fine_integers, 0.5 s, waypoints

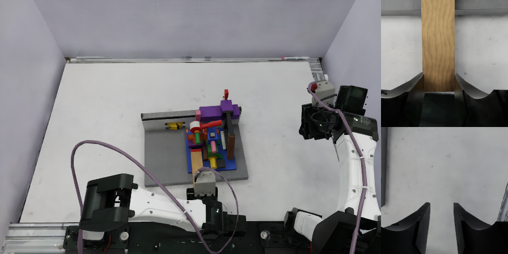R 276 -350 204, 63 12 -77, 19 -98 0, 31. L 86 -23 61, 70 5 -71, 6 -100 -1, 38. Camera -168 9 954, 52 0 -86, -1 -100 0
27597,-35008,20411,-28777,-2764,-10462,3142,8595,-2341,6076,-28791,-787,-11780,3787

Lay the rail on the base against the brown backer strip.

27610,-35012,20421,-28780,-2766,-10465,3240,9512,-2575,5573,-28836,-804,-11682,0
